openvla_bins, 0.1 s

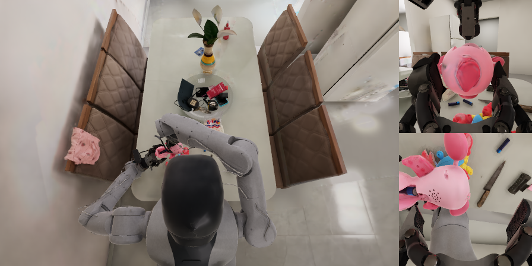R -100 55 1022, 9 35 93, 94 -34 3, 120. L -200 104 1053, 79 -48 -37, 36 86 -36, 68. Camera 1237, -1 -38 -93

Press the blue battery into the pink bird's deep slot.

128 129 129 128 128 127 255 128 128 128 128 128 128 57
